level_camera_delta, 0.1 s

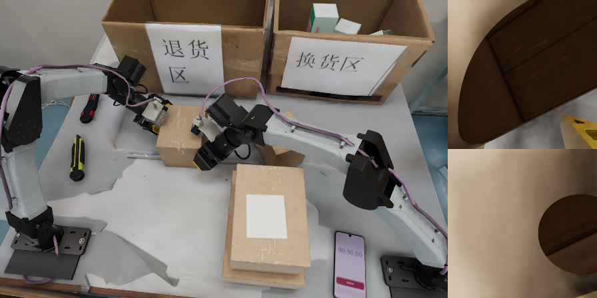R -76 682 376, -62 79 -1, 48 39 79, 57. L -202 690 513, 66 74 -11, -48 30 -83, 56. Camera 739, -3 86 51, 100 3 0

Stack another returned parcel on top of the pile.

R489478526510504509499 L516494474491507495499
